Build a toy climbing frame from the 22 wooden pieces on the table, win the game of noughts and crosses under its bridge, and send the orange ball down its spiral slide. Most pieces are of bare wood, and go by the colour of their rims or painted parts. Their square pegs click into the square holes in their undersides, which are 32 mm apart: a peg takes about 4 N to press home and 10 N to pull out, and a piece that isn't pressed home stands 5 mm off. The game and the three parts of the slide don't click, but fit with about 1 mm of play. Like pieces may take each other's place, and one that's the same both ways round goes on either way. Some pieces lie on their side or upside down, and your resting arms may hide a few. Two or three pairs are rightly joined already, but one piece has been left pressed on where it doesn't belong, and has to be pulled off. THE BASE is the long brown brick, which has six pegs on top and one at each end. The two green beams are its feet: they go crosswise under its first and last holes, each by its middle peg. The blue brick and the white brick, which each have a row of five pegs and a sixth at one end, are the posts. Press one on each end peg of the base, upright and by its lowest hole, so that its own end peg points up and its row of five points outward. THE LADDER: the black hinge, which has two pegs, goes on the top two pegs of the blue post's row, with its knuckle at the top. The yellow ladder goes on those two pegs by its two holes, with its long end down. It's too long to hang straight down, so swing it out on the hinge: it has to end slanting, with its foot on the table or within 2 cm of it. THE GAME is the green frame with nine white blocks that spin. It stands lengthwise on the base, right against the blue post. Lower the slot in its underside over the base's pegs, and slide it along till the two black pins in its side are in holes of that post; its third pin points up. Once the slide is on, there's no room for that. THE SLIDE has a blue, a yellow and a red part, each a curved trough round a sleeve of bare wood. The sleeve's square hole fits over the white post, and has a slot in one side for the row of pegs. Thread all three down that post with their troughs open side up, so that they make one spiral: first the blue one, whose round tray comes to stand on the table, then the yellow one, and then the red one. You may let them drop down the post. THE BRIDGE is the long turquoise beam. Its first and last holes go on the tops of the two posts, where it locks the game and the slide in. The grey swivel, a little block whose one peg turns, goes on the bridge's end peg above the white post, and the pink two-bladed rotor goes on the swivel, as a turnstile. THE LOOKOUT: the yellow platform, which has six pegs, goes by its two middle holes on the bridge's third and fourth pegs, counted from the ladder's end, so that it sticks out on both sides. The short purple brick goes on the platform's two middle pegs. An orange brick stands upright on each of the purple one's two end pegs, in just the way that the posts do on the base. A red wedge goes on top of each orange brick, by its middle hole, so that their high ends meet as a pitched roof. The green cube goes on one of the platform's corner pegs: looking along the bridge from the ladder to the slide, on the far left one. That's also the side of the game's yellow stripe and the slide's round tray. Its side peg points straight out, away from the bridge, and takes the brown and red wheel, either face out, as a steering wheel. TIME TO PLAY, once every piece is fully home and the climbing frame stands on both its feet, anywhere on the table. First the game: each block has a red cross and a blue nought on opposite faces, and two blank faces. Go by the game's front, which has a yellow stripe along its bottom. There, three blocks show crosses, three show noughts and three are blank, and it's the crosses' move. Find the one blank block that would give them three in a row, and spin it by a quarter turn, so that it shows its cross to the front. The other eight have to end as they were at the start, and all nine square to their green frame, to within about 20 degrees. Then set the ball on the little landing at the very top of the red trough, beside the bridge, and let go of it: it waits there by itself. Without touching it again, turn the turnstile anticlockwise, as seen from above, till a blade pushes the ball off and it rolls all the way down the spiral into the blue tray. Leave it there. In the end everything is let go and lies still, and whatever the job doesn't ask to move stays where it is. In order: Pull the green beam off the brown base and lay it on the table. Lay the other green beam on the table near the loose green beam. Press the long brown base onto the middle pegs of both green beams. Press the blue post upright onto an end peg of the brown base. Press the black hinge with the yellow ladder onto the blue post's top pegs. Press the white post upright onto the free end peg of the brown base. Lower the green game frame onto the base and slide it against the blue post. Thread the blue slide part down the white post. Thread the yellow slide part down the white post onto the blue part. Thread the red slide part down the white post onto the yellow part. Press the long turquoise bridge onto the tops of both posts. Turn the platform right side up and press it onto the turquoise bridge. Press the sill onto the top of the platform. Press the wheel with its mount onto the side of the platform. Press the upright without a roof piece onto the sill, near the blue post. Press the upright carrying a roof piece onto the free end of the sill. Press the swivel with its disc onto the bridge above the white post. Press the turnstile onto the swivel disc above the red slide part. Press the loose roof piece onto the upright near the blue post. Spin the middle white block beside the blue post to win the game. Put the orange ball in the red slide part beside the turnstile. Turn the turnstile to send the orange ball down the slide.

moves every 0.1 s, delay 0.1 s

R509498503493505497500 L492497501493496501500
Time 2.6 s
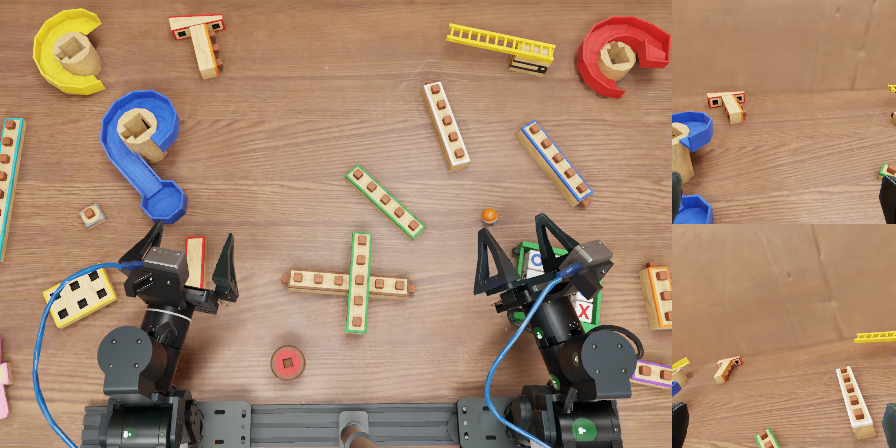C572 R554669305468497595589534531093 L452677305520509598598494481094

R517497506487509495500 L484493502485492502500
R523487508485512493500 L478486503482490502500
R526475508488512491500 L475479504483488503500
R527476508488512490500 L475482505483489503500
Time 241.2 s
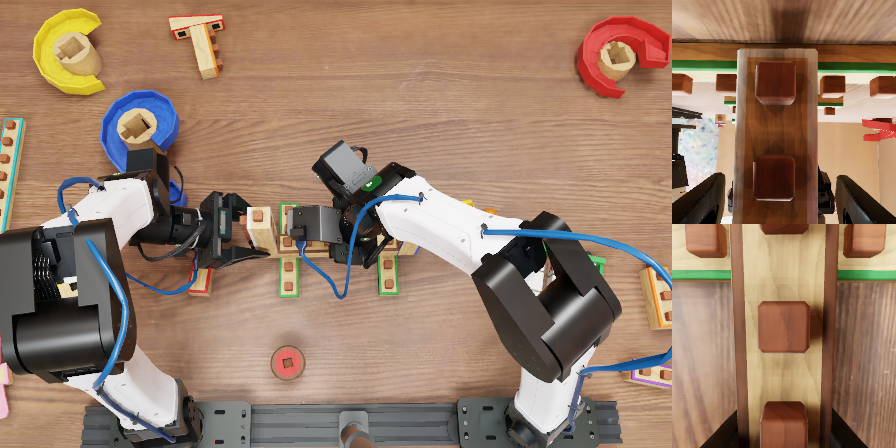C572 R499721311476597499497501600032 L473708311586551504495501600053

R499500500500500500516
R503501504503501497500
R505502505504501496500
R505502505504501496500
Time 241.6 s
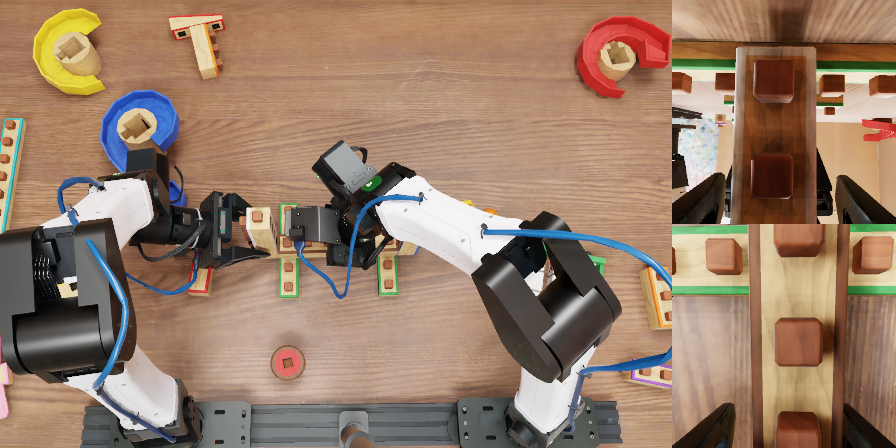C572 R498720309472596496497504600049 L473708311586551504495501600053

R508488508504501497500 L488496501
R510474511504501499500 L475491502500500501500
R509462510504500500500 L465485503506502504500
R507452514506500502500 L460484503511505507500
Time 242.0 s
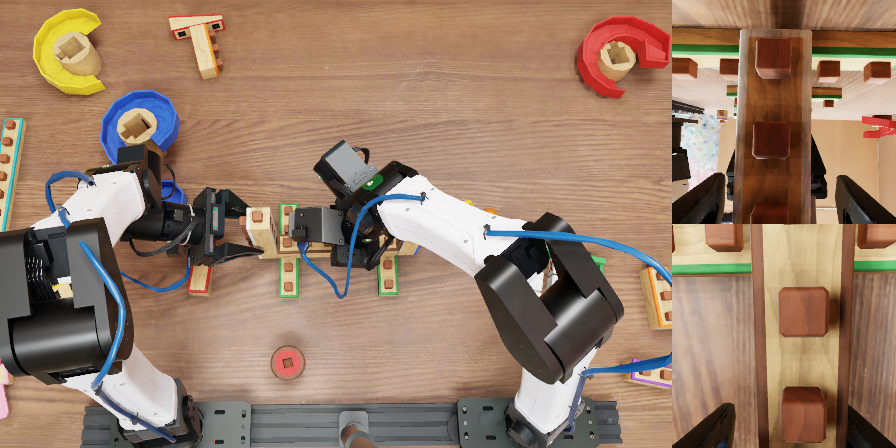C572 R501719309477597496499504600049 L469704311586551503496501600053

R502453523505506503500 L467490501516509511500
R499458531503512503500 L473495501519512514500
R498472527502510503500 L484499498514509511500
R497477528501513503500 L485500497511508511500
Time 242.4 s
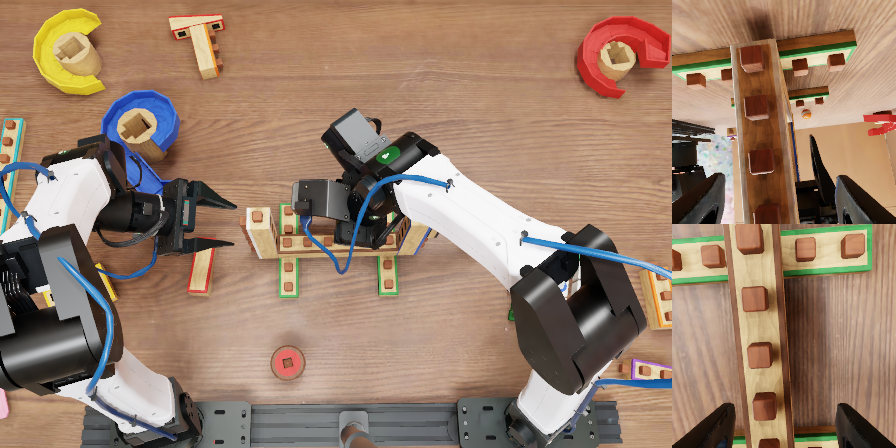C572 R501705316474597501506501600049 L460699313581558506504485599053

R497481529499515503500 L484500497510508511500
R496483530499515503500 L485500498508507510500
R497482531499517504500 L484499498509507511500
R497481531498518505500 L483499498509508512500
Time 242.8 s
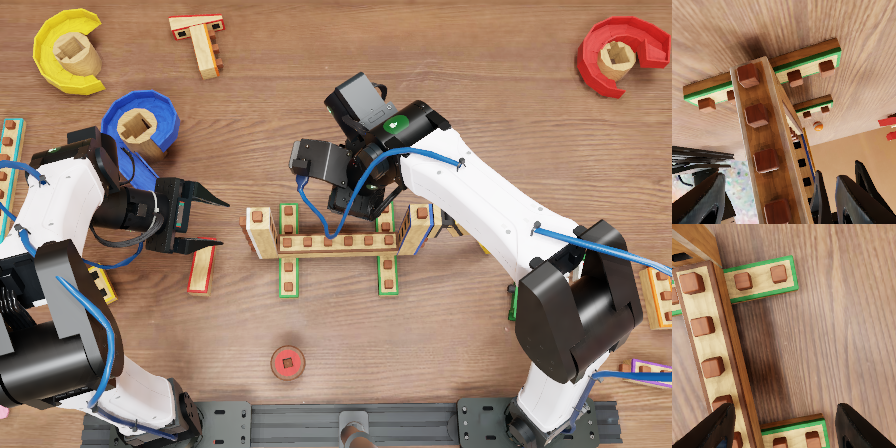C572 R500697325471595507519499598049 L457698313575565507514474596053

R497482529498517505500 L483499498508507511500
R499481530498518505500 L482498498509507512500
R499480530497519506500 L481498497509508513500
R500483526498516505500 L483498498507507511500
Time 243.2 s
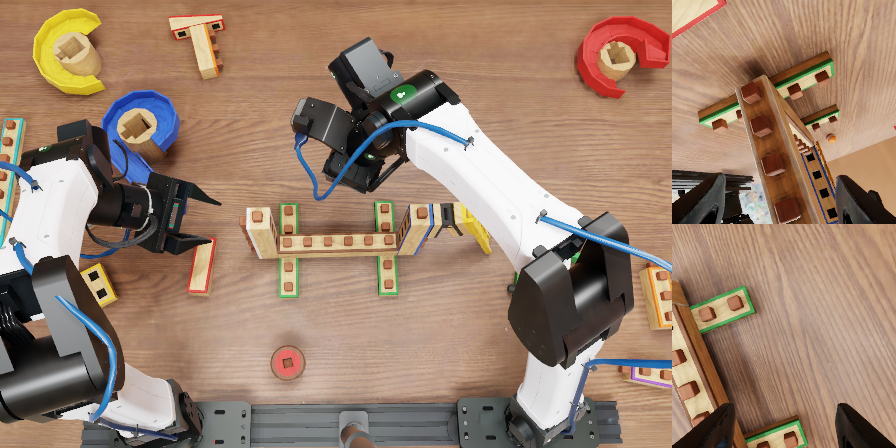C572 R499690334468594513536500593049 L453697313568573509525466590053

R511490526497517503500 L481498498508508512500
R522497526495519500500 L479498498508509513500
R522502523495516499500 L481498497507507512500
R527512516494514497500 L482497498506507511500
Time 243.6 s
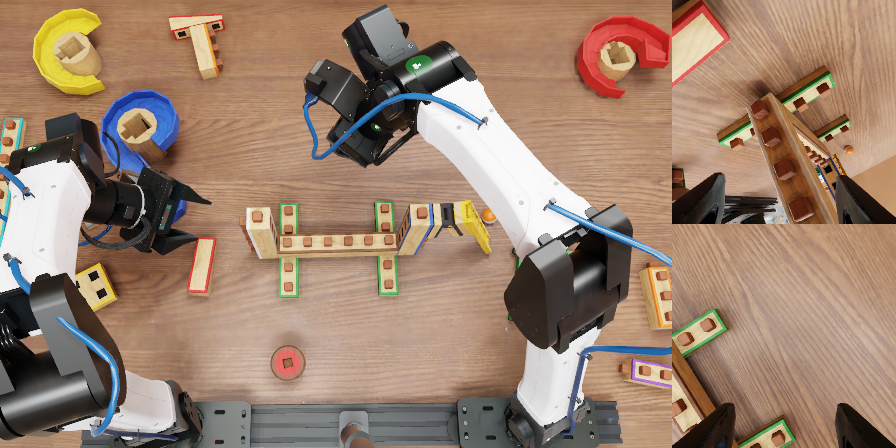C572 R502685342467593517552503585049 L449695314560579511537460584053

R532519509493512495500 L482498497505507511500
R538525507491513493500 L481497497506507512500
R532525504491510493500 L484498497504505510500
R534528501490510493500 L484496497504505510500
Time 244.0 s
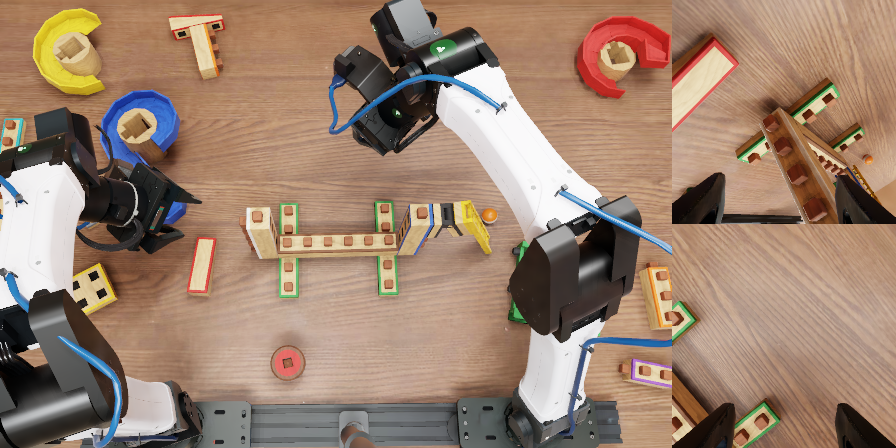C572 R511687346472595516563506577049 L445694314553584513548458577053

R538528501490511492500 L482496498505506511500
R544527501490512492500 L480495497505507512500
R547529500489513491500 L479493497506508514500
R547530497488513492500 L478493497506508514500
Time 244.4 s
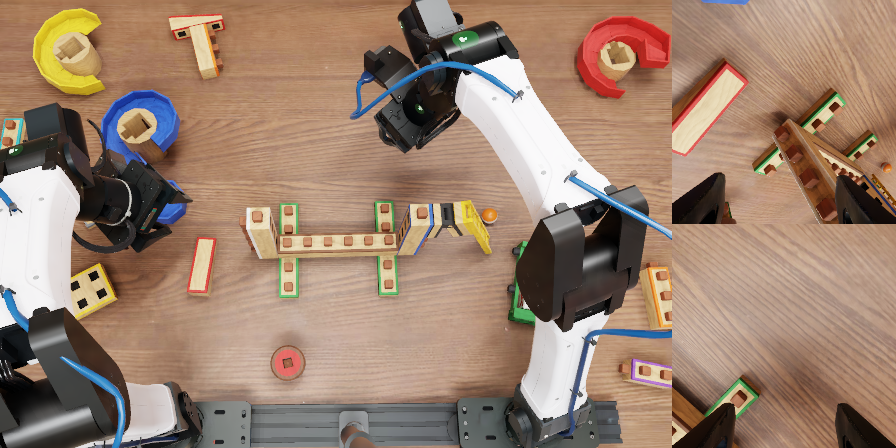C572 R522691348478597512572508569049 L442691315545588516557458570053

R545529495488512492500 L478493496505508514500
R546528493488513492487 L478493496505508515500
R546527492488513492487 L477493496504508515500
R544526490488512492494 L477492496504507515500
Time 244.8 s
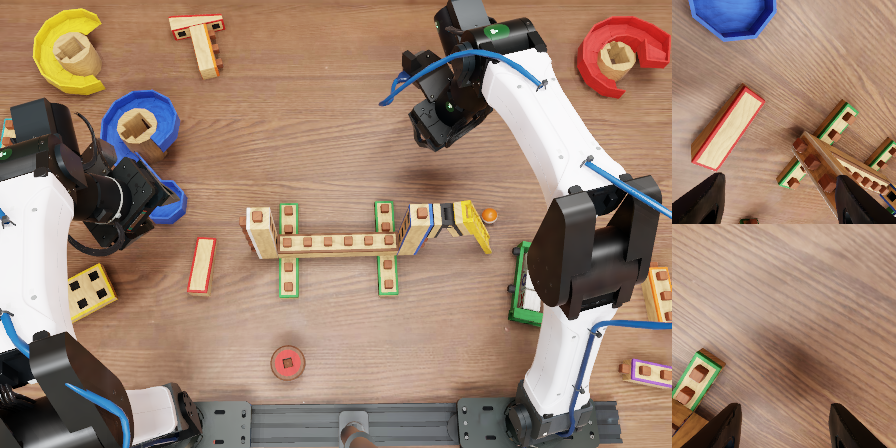C572 R536696348485599506581509558040 L437688315535592520569461561053

R545526488487512493500 L477491495504507515500
R546525486487513493500 L476490494504507516500
R544524485487512493500 L477490495503507515500
R544523483487513493500 L476490494502507516500
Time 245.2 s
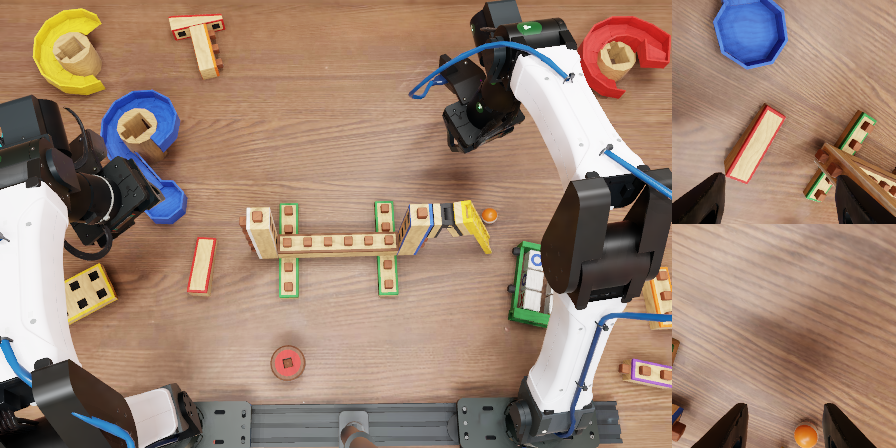C572 R550701347491600498589509545037 L432684315523594525579467552053

R544523481486512493500 L476490494502507516500
R542523480486512494500 L476490493502507516500
R543522478486512494500 L477489493501507516500
R542521476486513494500 L477490492501507516500
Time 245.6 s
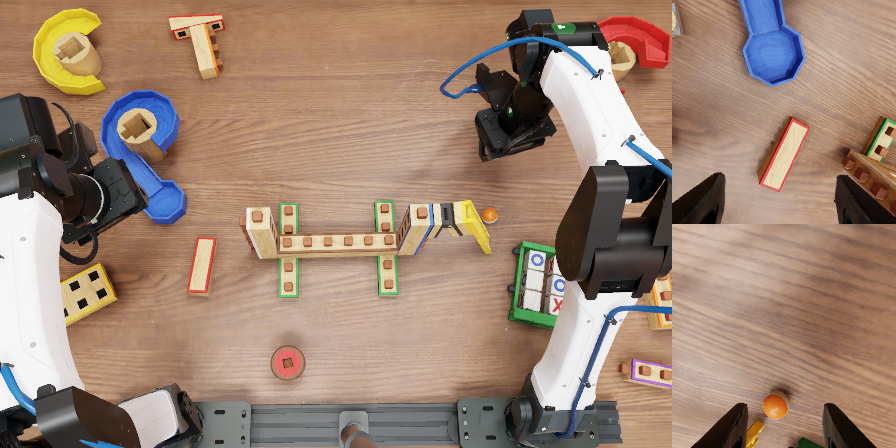C572 R563705343494599489595509531037 L428680314512595528587476544053

R540520476486512495500 L478491493500506515500
R539519473485512495500 L478490492500506516500
R539519471485512495500 L477489492500506516500
R536518471485511495500 L478489492499506516500
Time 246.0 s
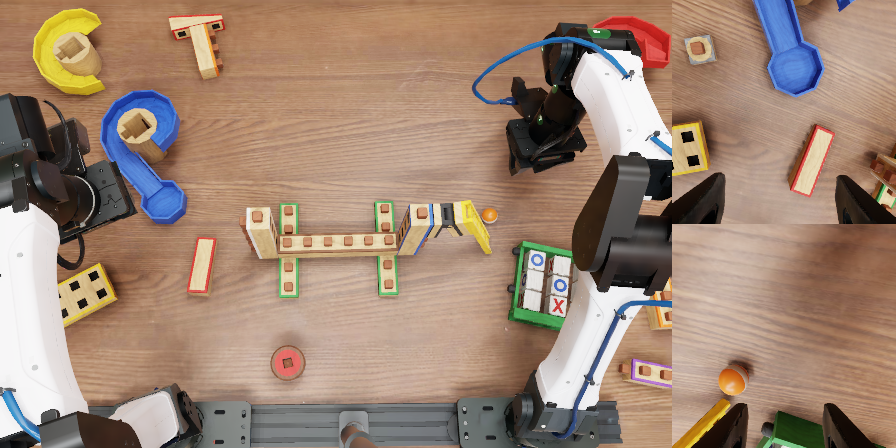C572 R575708338496598479598508516037 L423676312502595530593487536053

R536516470485511496500 L482493494498504511500
R536516467484512496500 L486498495497501507500
R533514469486511497500 L490502495497499504500
R532513468486511497500 L492502495497499503500
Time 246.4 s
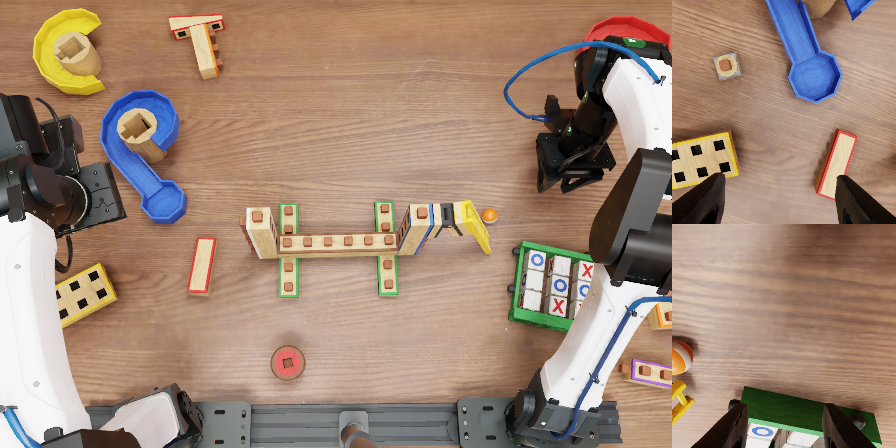C572 R587710330495595468600506502037 L420673312494595532595496530053

R529511468486510498500 L493502495497498502500
R526510470487509498500 L493502496498498502500
R518509477489506498500 L494502497
R513508479490505499500 L496502498
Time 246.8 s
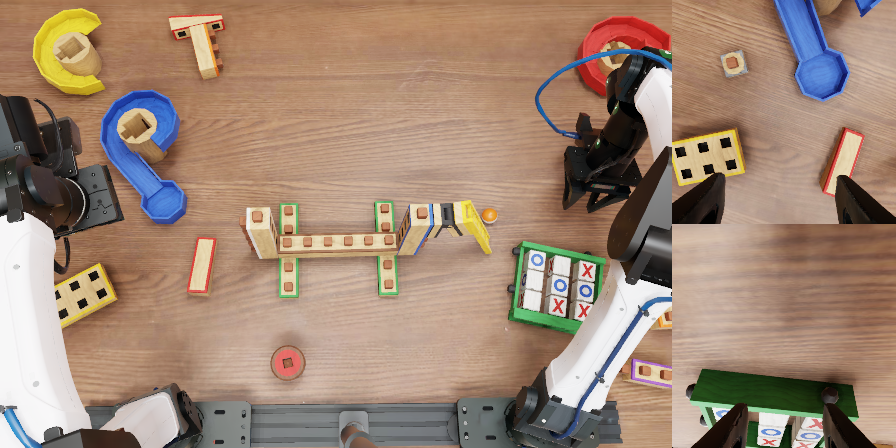C572 R596711324492592461599504489037 L419674311492595531595498531053

R511508479490504499500 L498502499
R512508479491504500500
R512508480491504500500
R510508481491503500500
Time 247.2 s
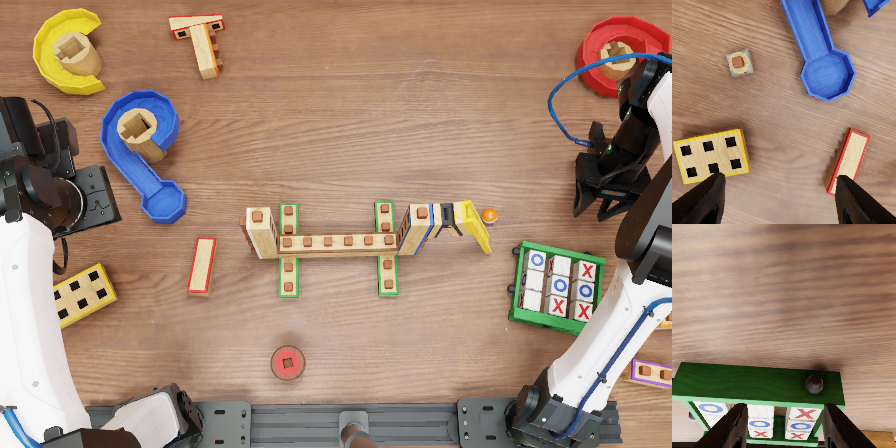C572 R599712320491590458599502484037 L418674311491595530595499532053

R508507482491503500500
R507507483492502500500
R508507483492502500500
R507507484492502500500
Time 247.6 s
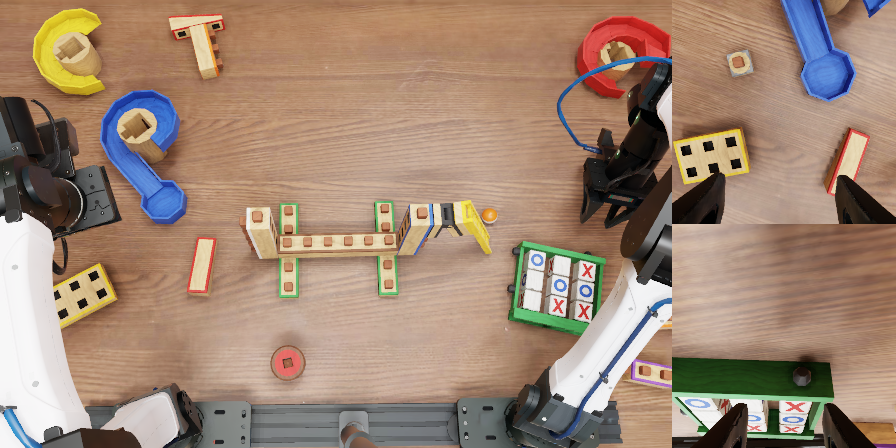C572 R602712318490589455598502481037 L418674311491595530595499532053

R505507485493501500500
R503507488494500500500
R502506489494500501500
R502506490494500501500
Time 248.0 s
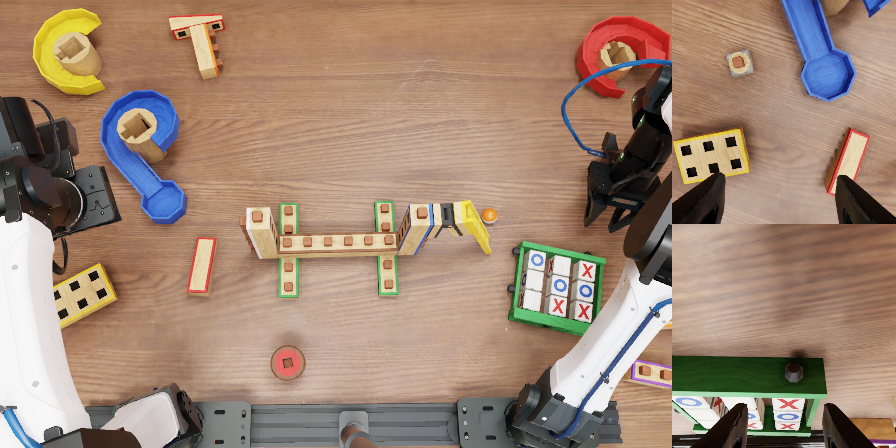C572 R603712317489588454598501479037 L418674311491595530595499532053

R502506490494500501500
R502505492496500500500
R501503495
R500501497
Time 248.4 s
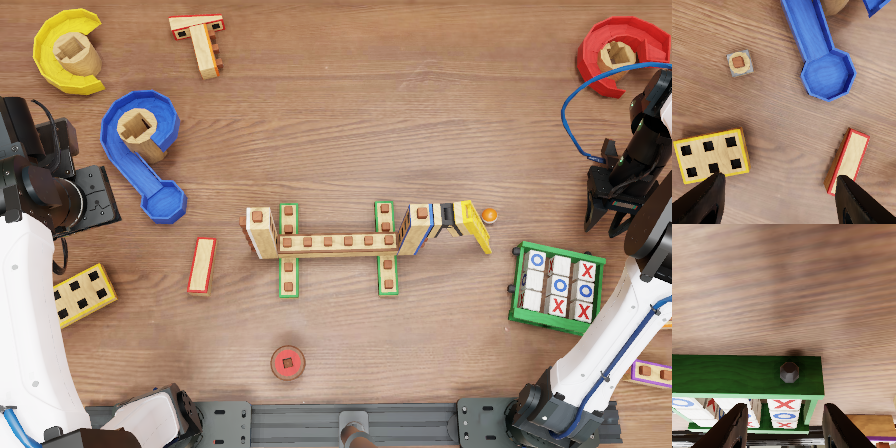C572 R603713315489586451598501479037 L418674311491595530595499532053

hold
hold
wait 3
R499508494
R499515490
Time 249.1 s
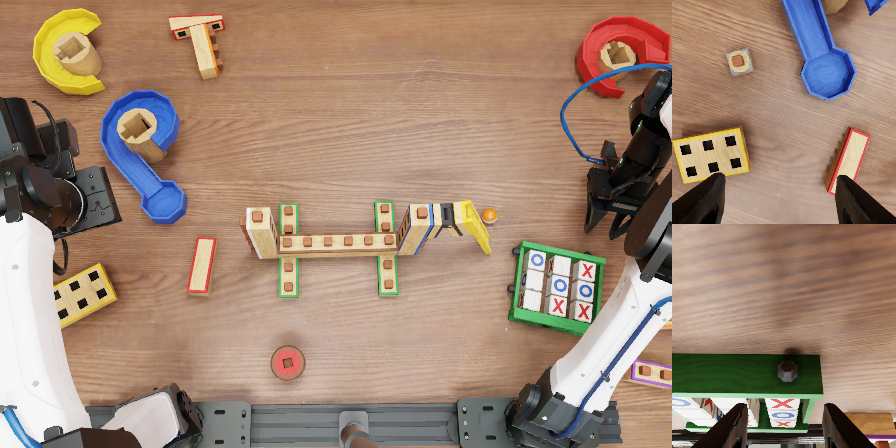C572 R603714314489586449598500479037 L418674311491595530595499532053

R500513492501501500500
R501509495
R501507497
R500507498
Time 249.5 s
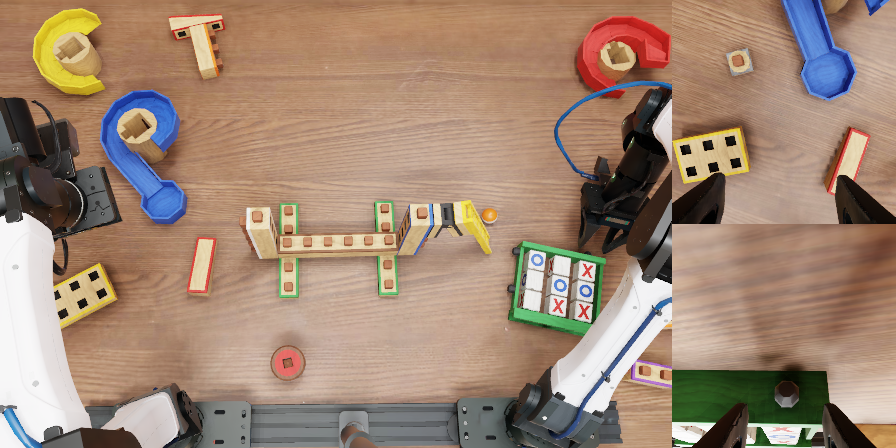C572 R603720309487584447597501478037 L418674311491595530595499532053

R501502501503500499500
R502500502504499499500
R502501502504499499500
R501502501503499499500
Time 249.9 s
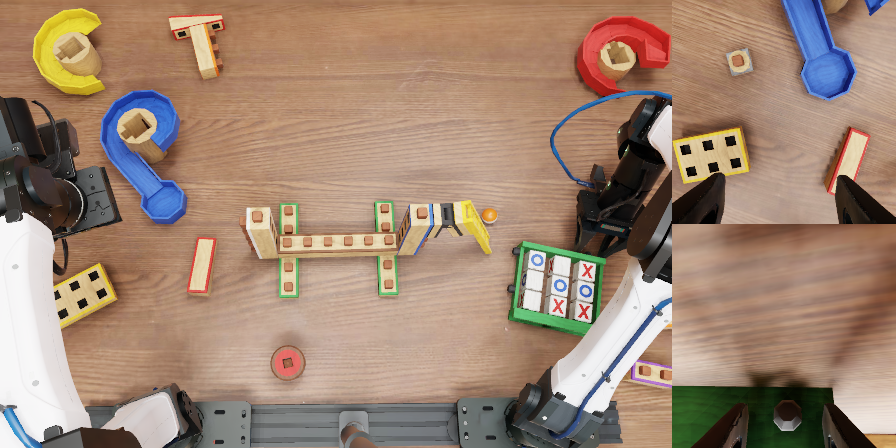C572 R602722308487584447597501477037 L418674311491595530595499532053

R501501500503499499500
R501502500503499499500
R501500501503499499500
R502497503503499499500
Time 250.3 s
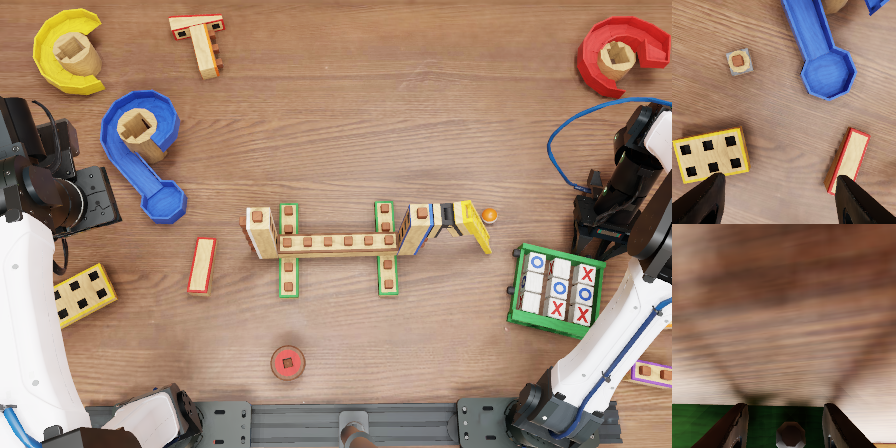C572 R602725307487584447597501477037 L418674311491595530595499532053

R502497503503499499500
R502497503503499499500
R502497503504499499500
R502497503503499499500
R502497503503499499500
R502497503
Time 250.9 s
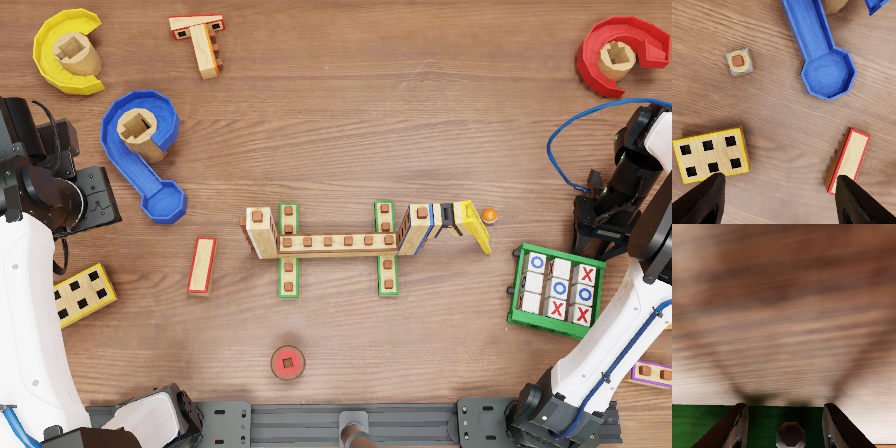C572 R602725307487584448597500477037 L418674311491595530595499532053

R502497503
R502497503
R502497503
R501497502
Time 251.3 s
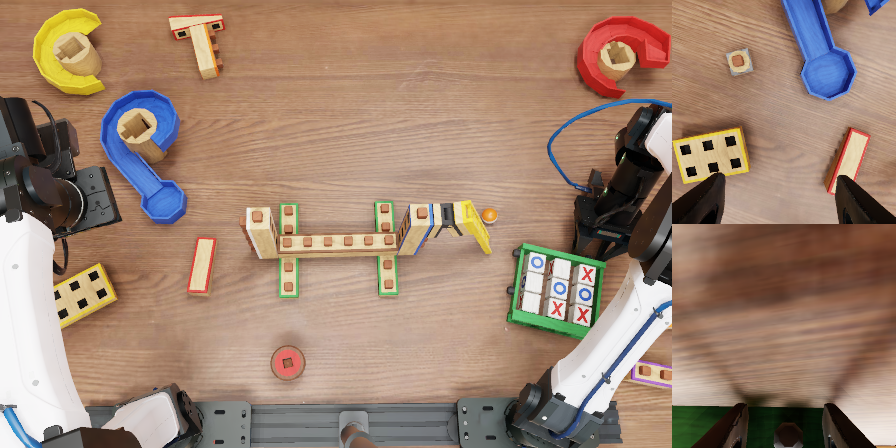C572 R602725307488585449597500477037 L418674311491595530595499532053

R500497502
R500498502
hold
R500500501500500500464
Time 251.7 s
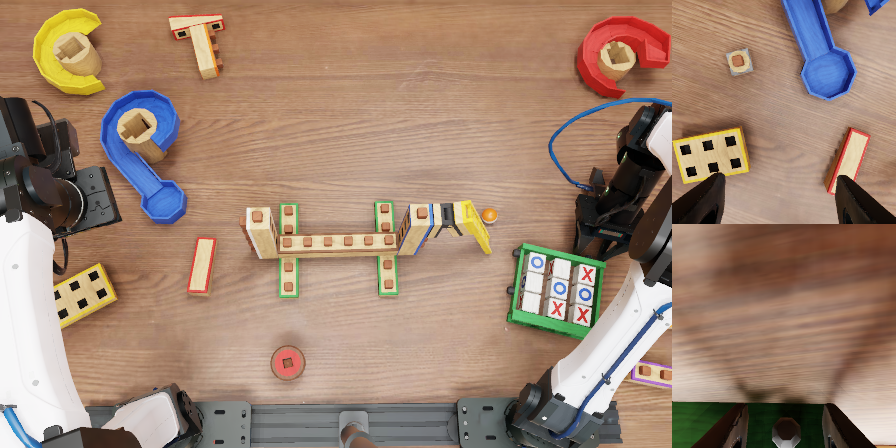C572 R602724307488586449597500478037 L418674311491595530595499532053

R500500501500500500464
R500500501500500500488
R499500501500500500489
R499500501500500500489
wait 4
R499495501504501500490
R498491501509501499490
R497487500512501498490
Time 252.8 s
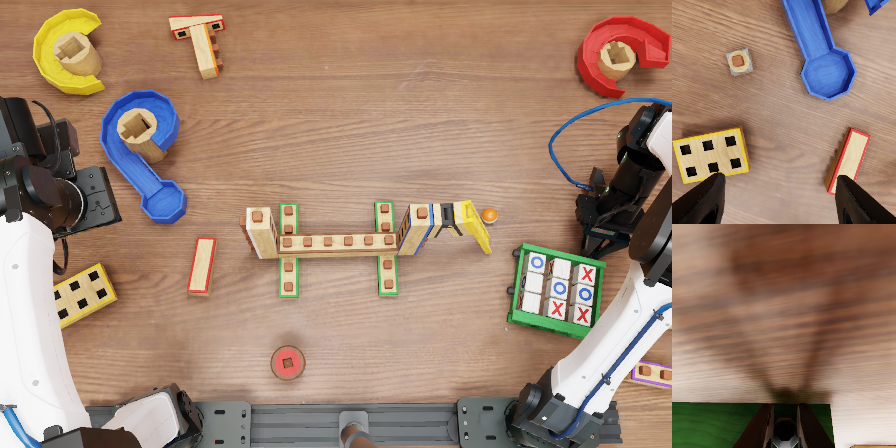C572 R602724307489586450598500478013 L418674311491595530595499532053

R497484497513501498490
R497482494516501498490
R497480491519501497490
R496478489521501497490
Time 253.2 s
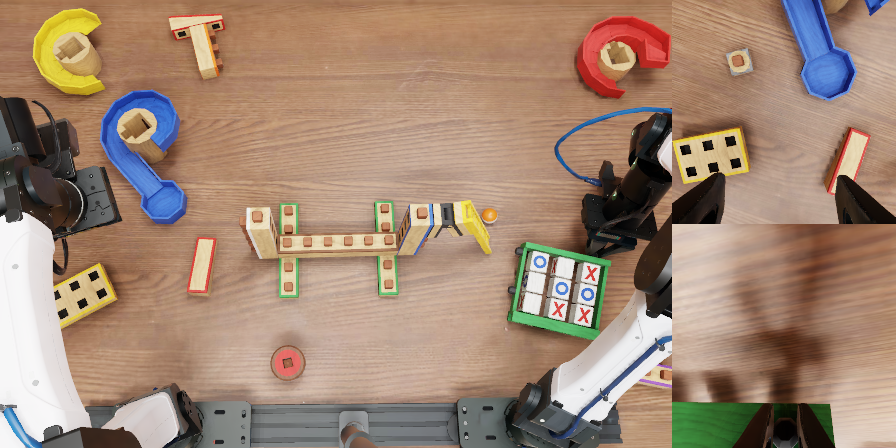C572 R602717307493594467598499479013 L418674311491595530595499532053

R496478489521501497490
R496480487521501497490
R495481486521500497490
R494481486521499497490
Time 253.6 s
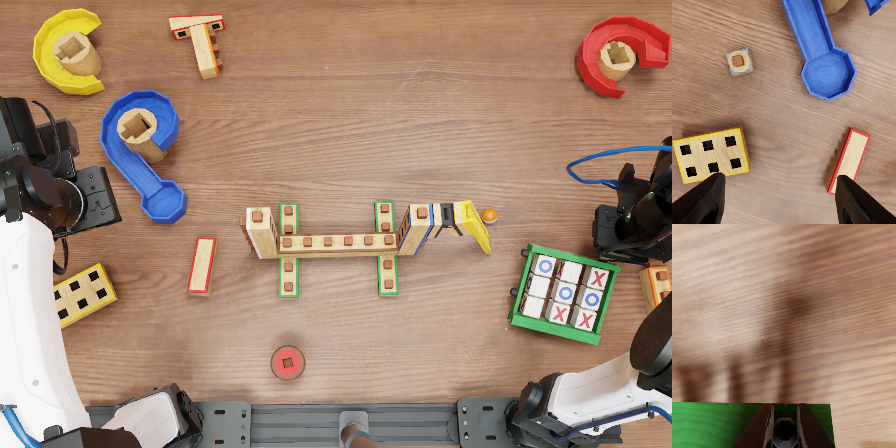C572 R602709304500600492597498477013 L418674311491595530595499532053

R494481488521499497490
R494482491521498498490
R493483494521498499490
R493485498521497499490
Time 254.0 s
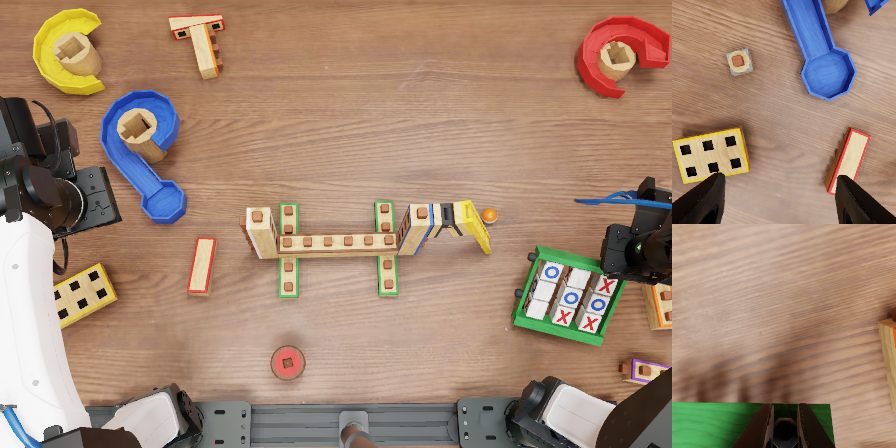C572 R602701300508598518597497476013 L418674311491595530595499532053

R493485501522497499490
R493487503522497499490
R493488505522497499490
R493491505522496499490
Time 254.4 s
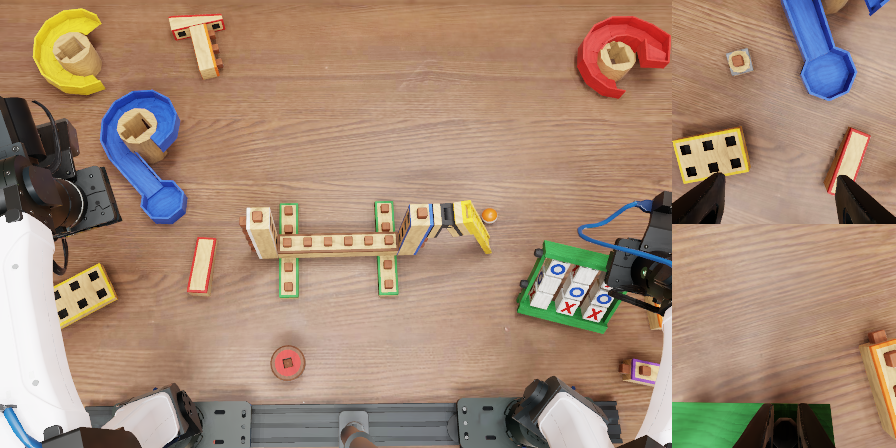C572 R602694300514590542597496476013 L418674311491595530595499532053

R493493505523496500490
R492496504523496500490
R491497505523495500490
R490499503523495500490
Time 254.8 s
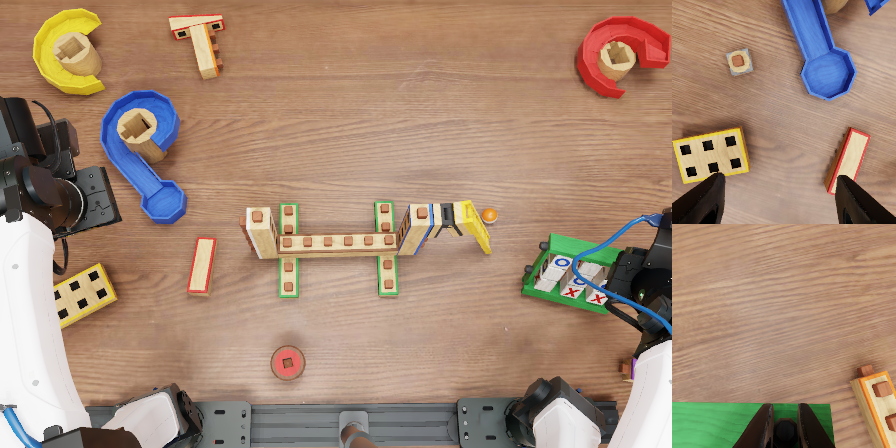C572 R603691301520575564597495475013 L418674311491595530595499532053

R489500501523495500490
R490501503518495501490
R491501507513495503490
R493502506509496503490
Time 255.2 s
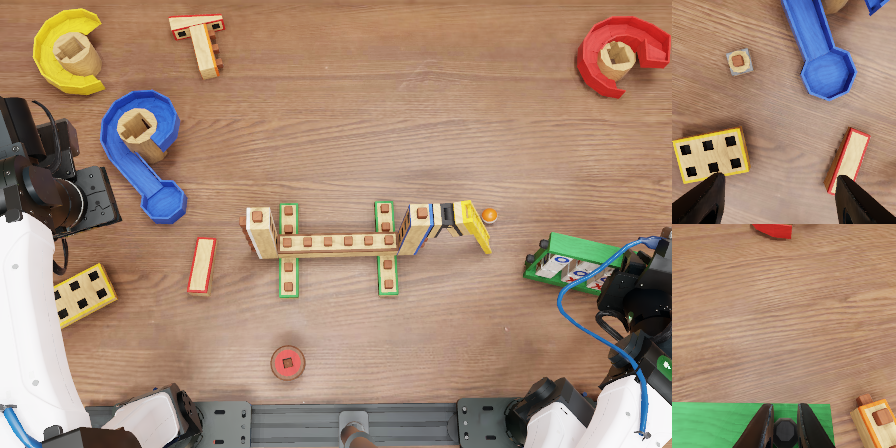C572 R603690301523557579597494476013 L418674311491595530595499532053

R494504502508497504490
R494503501506498504490
R494501502505498504490
R495500503504498504490
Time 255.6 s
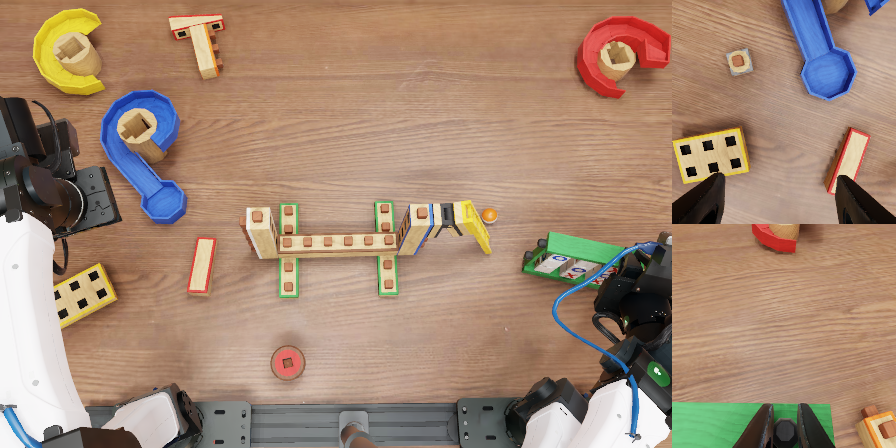C572 R603691301522553582597495477013 L418674311491595530595499532053

R495501503503498505490
R496501502502498505490
R496501502502499505490
R497500502502499503490
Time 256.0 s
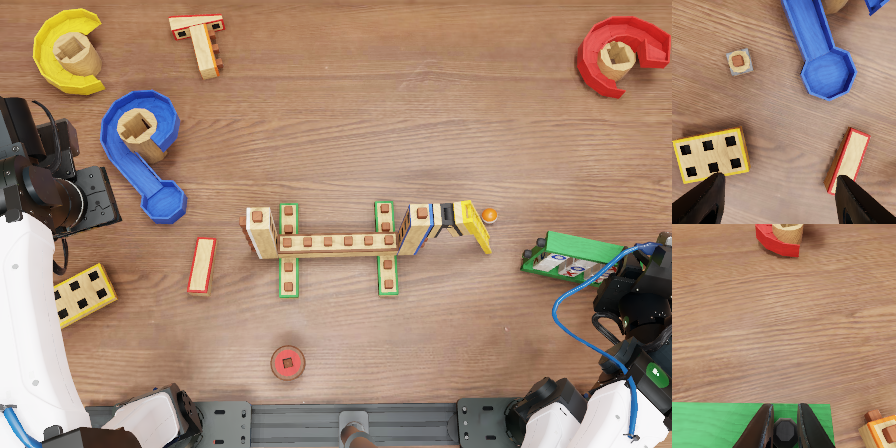C572 R602690301521551583597496478013 L418674311491595530595499532053

R498501501
R498502501
hold
hold
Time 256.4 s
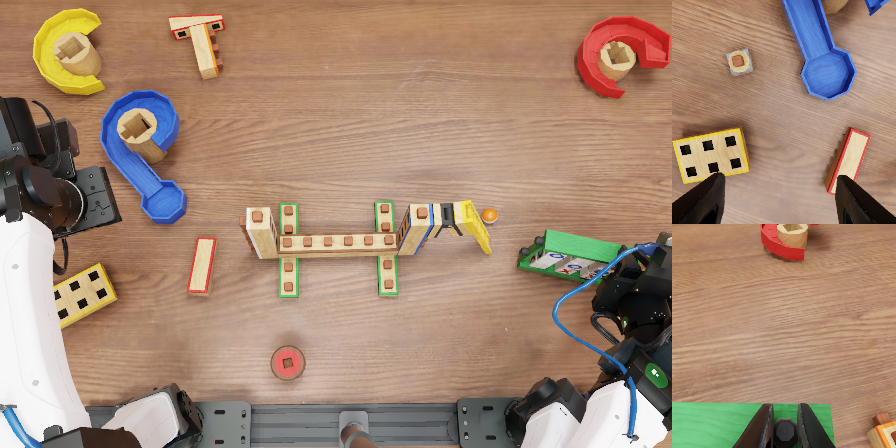C572 R601690302519550584598498478013 L418674311491595530595499532053

hold
hold
R500502500
R500504500499500500490
R500507500
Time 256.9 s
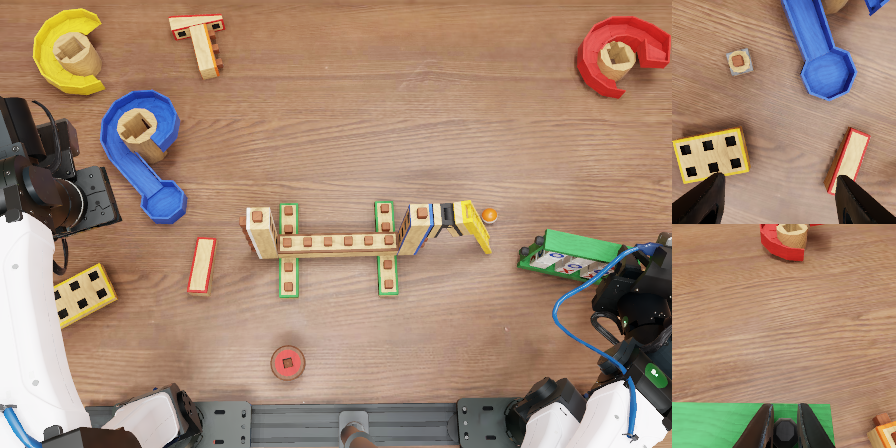C572 R601690302519550584598499478013 L418674311491595530595499532053

R501507500
R501505499
R501503499
hold
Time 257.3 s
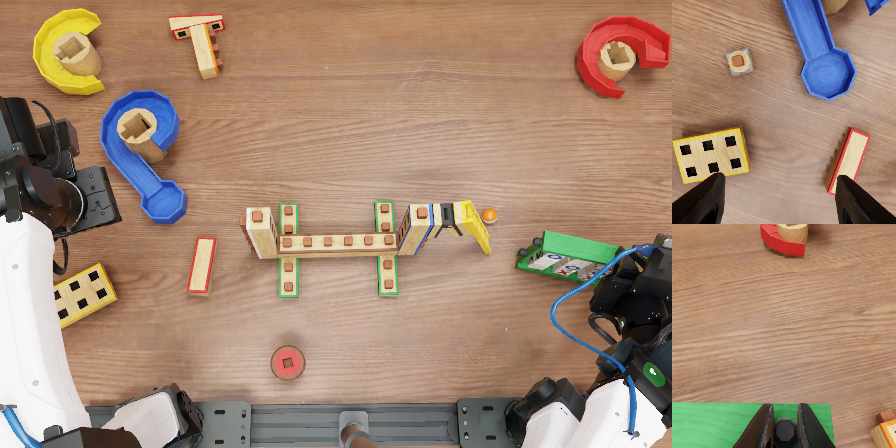C572 R601692302519551584598499478013 L418674311491595530595499532053

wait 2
R500500500499500500525
R500500500499500500525
R501500500499500499517
hold
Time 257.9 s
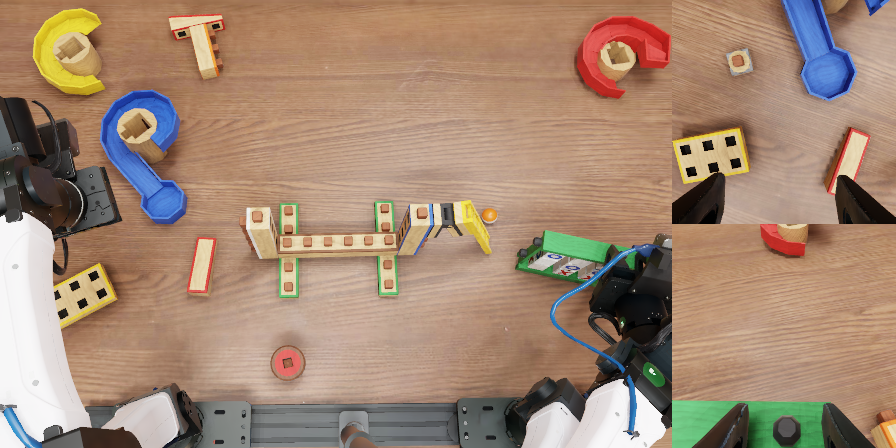C572 R601692302519551584598499478036 L418674311491595530595499532053

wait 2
R501480497501500497500
R501459494503500495500
R502450493503503498500
R501450492502505502500
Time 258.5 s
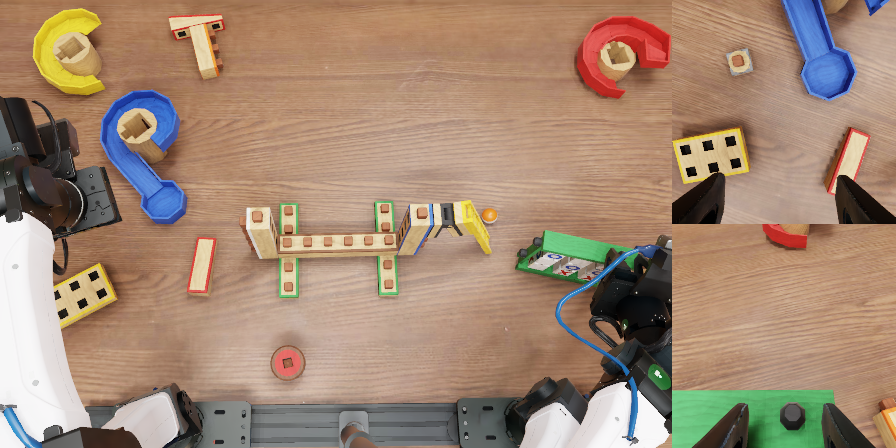C572 R600688300519553583597501477036 L418674311491595530595499532053

R497474496497507511500
R495490501494508517500
R496498503492512520500
R497500503491515520500
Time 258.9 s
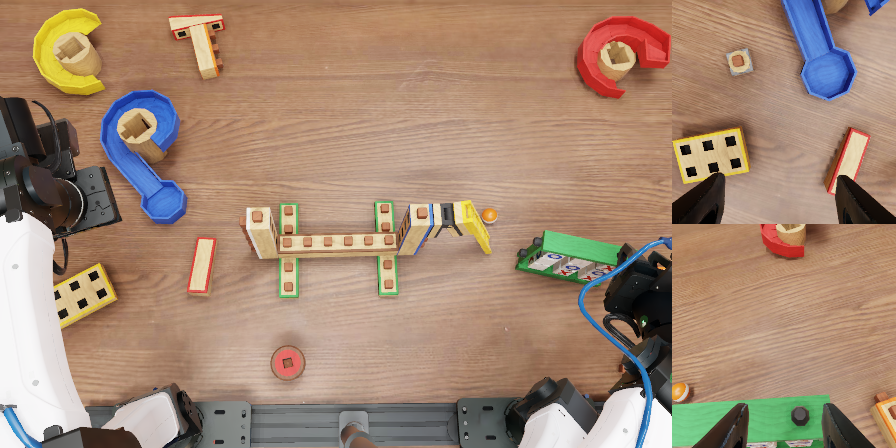C572 R598680299516559579596511473036 L418674311491595530595499532053

R498497502491518518500
R500496501490519517500
R501496499490521516500
R501496499489522515500
